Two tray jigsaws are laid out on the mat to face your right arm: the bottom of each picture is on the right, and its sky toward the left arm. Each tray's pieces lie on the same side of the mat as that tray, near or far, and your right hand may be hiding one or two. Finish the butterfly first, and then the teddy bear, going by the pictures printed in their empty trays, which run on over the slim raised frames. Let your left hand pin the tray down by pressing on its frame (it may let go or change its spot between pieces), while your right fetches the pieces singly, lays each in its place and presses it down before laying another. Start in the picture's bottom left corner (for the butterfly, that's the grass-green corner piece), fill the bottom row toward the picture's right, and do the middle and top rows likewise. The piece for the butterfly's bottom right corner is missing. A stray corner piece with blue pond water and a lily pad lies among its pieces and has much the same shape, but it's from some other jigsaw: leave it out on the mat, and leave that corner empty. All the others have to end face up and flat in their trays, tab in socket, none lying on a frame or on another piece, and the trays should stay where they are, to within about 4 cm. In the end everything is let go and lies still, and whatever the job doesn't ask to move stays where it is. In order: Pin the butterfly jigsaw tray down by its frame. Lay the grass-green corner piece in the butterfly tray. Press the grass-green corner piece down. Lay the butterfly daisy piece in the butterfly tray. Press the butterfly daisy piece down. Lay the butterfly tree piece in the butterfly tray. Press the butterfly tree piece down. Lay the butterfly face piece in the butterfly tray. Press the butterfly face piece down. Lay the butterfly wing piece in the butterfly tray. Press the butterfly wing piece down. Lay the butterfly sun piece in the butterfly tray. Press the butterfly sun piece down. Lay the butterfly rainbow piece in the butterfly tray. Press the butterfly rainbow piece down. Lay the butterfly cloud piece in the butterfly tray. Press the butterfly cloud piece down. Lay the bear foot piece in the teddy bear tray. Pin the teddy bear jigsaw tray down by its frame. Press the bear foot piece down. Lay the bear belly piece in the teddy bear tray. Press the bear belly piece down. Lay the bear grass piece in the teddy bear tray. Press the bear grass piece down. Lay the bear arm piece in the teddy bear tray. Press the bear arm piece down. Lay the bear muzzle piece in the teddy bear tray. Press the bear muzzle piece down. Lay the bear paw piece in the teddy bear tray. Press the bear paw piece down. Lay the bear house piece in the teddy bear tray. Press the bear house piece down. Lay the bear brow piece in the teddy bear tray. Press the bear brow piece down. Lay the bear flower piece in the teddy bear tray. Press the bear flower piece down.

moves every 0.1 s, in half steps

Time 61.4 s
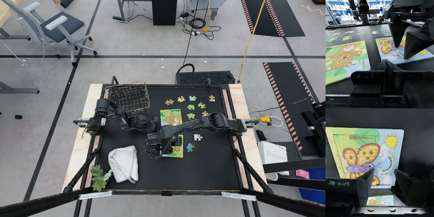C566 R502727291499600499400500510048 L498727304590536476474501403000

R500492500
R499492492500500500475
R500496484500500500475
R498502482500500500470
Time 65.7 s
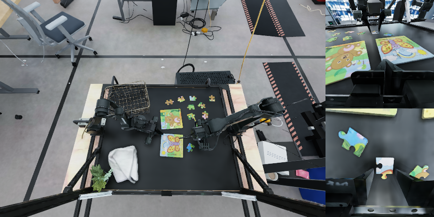C566 R559729298490599500505501600048 L498727304590536476474501403000

R502504500500500500484
R500500500500500500490
hold
R500482500
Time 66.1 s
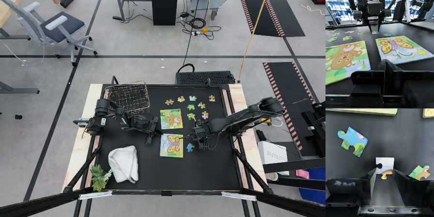C566 R558729298490599500505501600040 L498727304590536476474501403000

R500464500
R498472500500500500506
R500492500
hold
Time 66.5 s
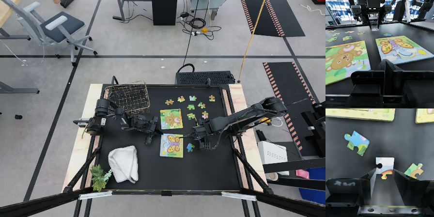C566 R559725298490600500505501600040 L498727304590536476474501403000

hold
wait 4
R482492500
R460484499
R421482497500502502500
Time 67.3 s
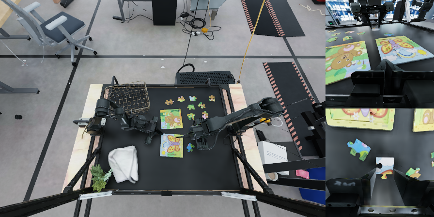C566 R555724298490600500506501600040 L498727304590536476474501403000

R393486497
R379490498500504502500
R379496498
R383502496
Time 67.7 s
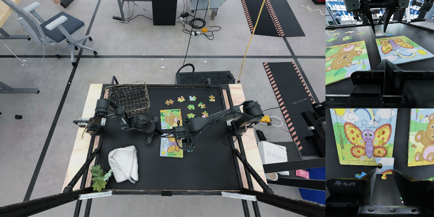C566 R529723297490599500508501600040 L498727304590536476474501403000

R381502496500502500500
R393506497
R405510497500504500500
R437514497
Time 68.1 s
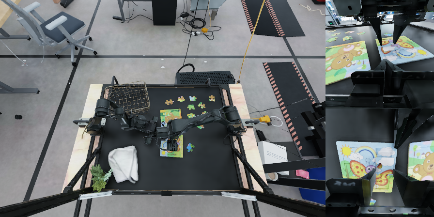C566 R509725297490600500509501600040 L498727304590536476474501403000

R460516499
R482514500
R494508499
hold
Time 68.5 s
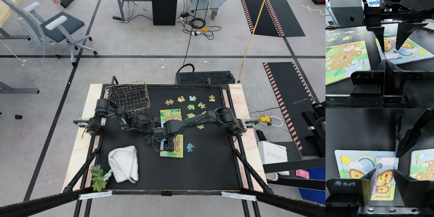C566 R506727297490600500509500600040 L498727304590536476474501403000

hold
hold
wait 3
R500500502500500500514
R500500500498500500507
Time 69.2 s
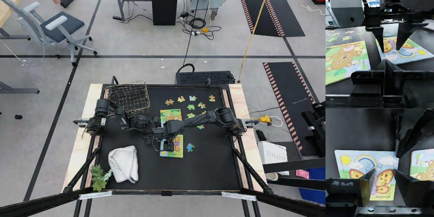C566 R506727297490600500509500600046 L498727304590536476474501403000

R500498500
R500494500500500502500
R492494499501500506475
R486496502501500508475
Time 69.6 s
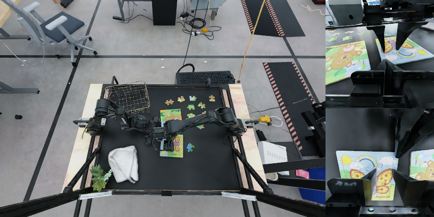C566 R505727297488599500509501600031 L498727304590536476474501403000

R482502502501500510469
R482506502501500510482
R492510501501500506492
R502514502
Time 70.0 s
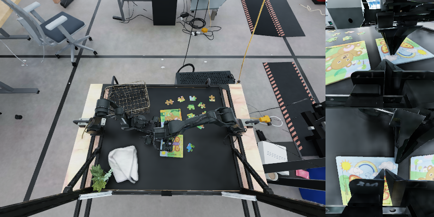C566 R502728297483598501510501600003 L498727304590536476474501403000

R504510500
R502504500
R502504500
R502504500
R502504500
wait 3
R500498500
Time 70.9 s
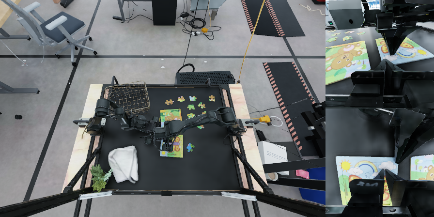C566 R502728297482598501510501600003 L498727304590536476474501403000

R498492500
R520484512500496498506
R541480523502492498506
R566480563505486495515 L498494500
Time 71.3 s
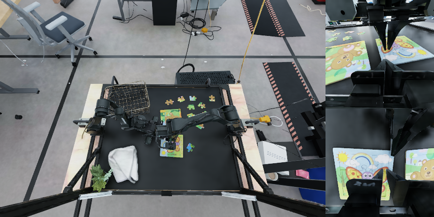C566 R508726301485599501506500600010 L497727304590536476474501403000

R576480596505482493512 L498486500
R577484618505480493520 L498486504498484504500
R569486619505478493514 L503486508499470506500
R565492619503478494520 L502486520497444510500
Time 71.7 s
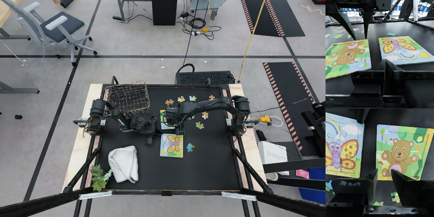C566 R523722323489599502491497600034 L497726305591541489488500401000

R561494624503478494513 L501486528497426512500
R557496626503480494515 L500488534497416506500
R553498627503478492509 L500490534498416500500
R548502629501478492505 L500492532499424494500
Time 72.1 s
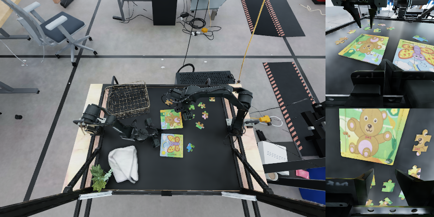C566 R534722349494600502477497597051 L497724312581544538543500409000

R542506630499478492500 L501494526503432490500
R526510620499480494500 L500498516503454490500
R513514607500482496500 L499498510503468492500
R494516569500488496500 L502498504500486496500
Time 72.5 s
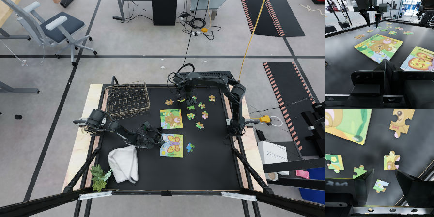C566 R539725371498600500464499593052 L496724315568539562567500426000

R482514538500492498500 L502496502
R483508512 L502496502
R495502505 L502494500
L502496500
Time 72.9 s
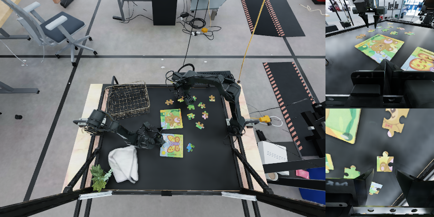C566 R537727374499600499462500592052 L496725315568539562568499427000

L502496498
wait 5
R500506502 L502502504
R499512506 L503508508502500502500
R500518504 L503510508
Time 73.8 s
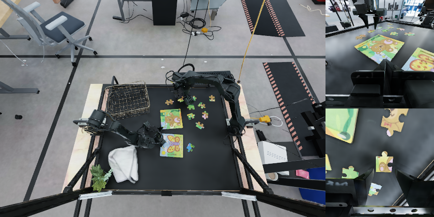C566 R537728375498600499462500593052 L497725316568539563568500427000

R500520500 L500514502
R500512500500500500484 L500512498
R500502500500500500484 L500510500
R500500500500500500490 L500508502
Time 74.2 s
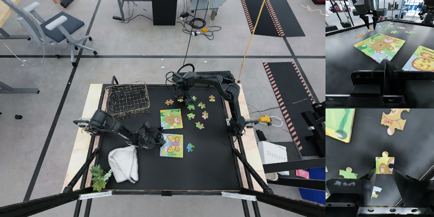C566 R537730375498600499462500593040 L497727316568539563568500427000

L500506500
R500494500
R500488500
R500486500500500500507
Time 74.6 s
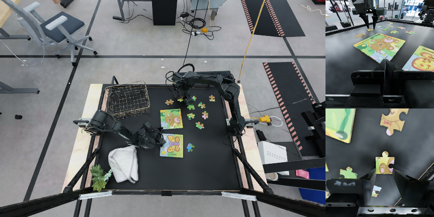C566 R536729375498600499462500593040 L497727316568538563568500427000

R500488500
R498488500
R498488500
R498488500
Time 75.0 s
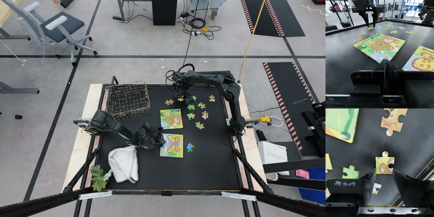C566 R537727375498600499462500593040 L497727316568538563568500427000

R500490500
R500494502
R498496500
hold
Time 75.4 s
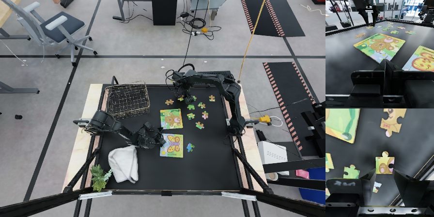C566 R536726375498600499462500593040 L497727316568538563568500427000

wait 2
R498492480500504500500
R493484461500508500500
R485484423498514500500
R478488398498520500500
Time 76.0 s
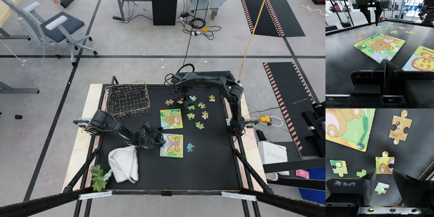C566 R535723364499600499468500595040 L497727316568538563568500427000

R476496382498522500500
R476498382500524502500
R478504384500524500500
R476506384498522500500
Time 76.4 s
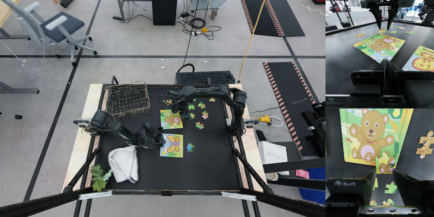C566 R530723340499600499484500599040 L497727316568538563568500427000

R480510398498520500500
R481512410498518502500
R489516439500514500500
R493516463500508500500
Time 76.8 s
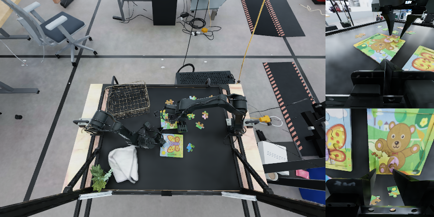C566 R527725325499600500495500600040 L497727316568538563568500427000

R496512484
R499510494
hold
hold
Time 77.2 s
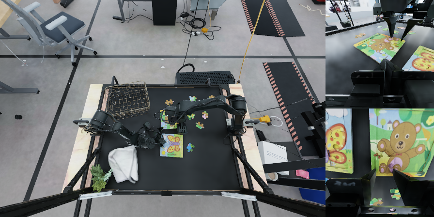C566 R527727323499600500496500600040 L497727316568538563568500427000

hold
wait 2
R500504500500504500500
R500508500
R500506498
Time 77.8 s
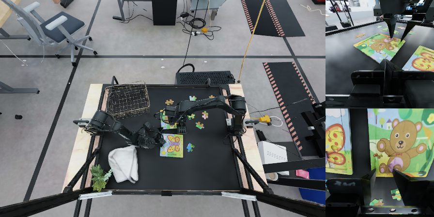C566 R527728323499600500498500600040 L497727316568538563568500427000

hold
hold
hold
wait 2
R500500500500502500514
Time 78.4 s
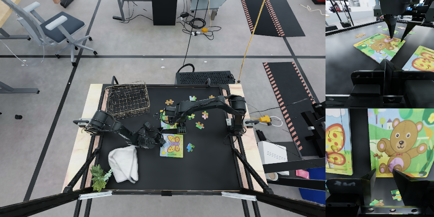C566 R527728323499600500498500600041 L497727316568538563568500427000

R500500502500502500507
R500496500
R500492500
R492492499500500500475
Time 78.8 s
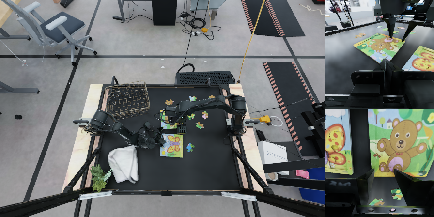C566 R527728323499600500498500600047 L497727316568538563568500427000

R482494500500500500475
R480500500500500500469
R482506500500500500482
R492510499500500502492
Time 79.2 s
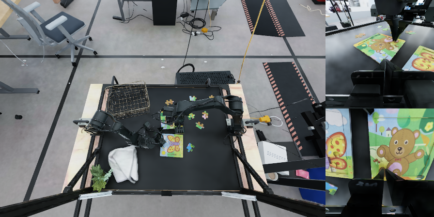C566 R523728323499600500498500600004 L497727316568538563568500427000

R500514500
R502508500
hold
hold
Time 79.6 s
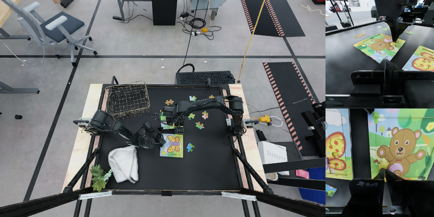C566 R523728323498600500498500600004 L497727316568538563568500427000

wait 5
R502504500
hold
R500496500
R500490500
R517482504500522500507
R535476510498544500507
R573476519496578500522
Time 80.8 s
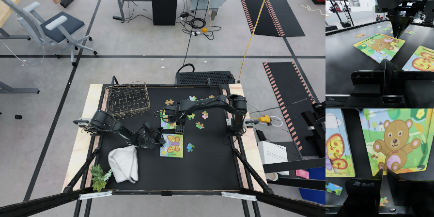C566 R529725324498600500518500598013 L497727316568538563568500427000

R602480526498602500519
R616490528498616500529
R616494530498616500519
R614500531496614500517
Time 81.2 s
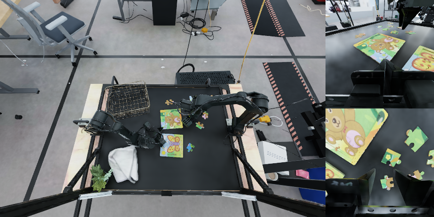C566 R551723330499600501582500557046 L497727316568538563568500427000

R614504531496614502508
R604512524498602502500
R589516522498590500500
R558518515498564500500
